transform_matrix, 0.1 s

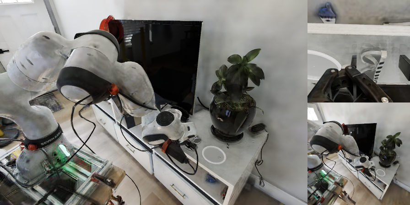R 402 -479 26, 47 -15 -87, 29 96 -1, 68. Camera -186 -644 701, 72 44 -53, 48 -87 -8
matrix: -0.836 0.286 0.469 0.402 0.246 0.958 -0.145 -0.479 -0.491 -0.006 -0.871 0.026; gripper: 0.068

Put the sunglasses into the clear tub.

matrix: -0.828 0.307 0.469 0.405 0.266 0.952 -0.153 -0.484 -0.493 -0.002 -0.870 0.018
